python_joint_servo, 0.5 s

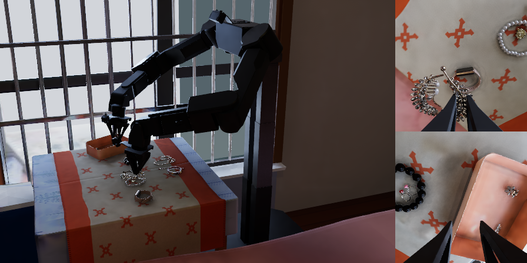R joints -54 35 78 -76 -61 1 64, 606 -190 87, 16 10 -98, 68 -74 4, 34. L joints 54 -40 -72 75 60 -7 -68, 614 248 112, 14 -5 -99, -65 -76 -5, 12. Torso joints 40. Base. Camera 911 1699 795, -32 -88 -34, -94 34 0
right.servo_j([-0.934, 0.611, 1.356, -1.325, -1.064, 0.009, 1.109])
right.gripper.move(0.034)
left.servo_j([0.934, -0.694, -1.257, 1.303, 1.054, -0.114, -1.186])
left.gripper.move(0.012)
torso.move(0.040)
base.move(0.000, 0.000, 0.000)

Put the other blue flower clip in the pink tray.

right.servo_j([-0.956, 0.484, 1.392, -1.267, -0.969, 0.154, 1.083])
right.gripper.move(0.036)
left.servo_j([0.948, -0.697, -1.278, 1.305, 1.056, -0.110, -1.185])
left.gripper.move(0.004)
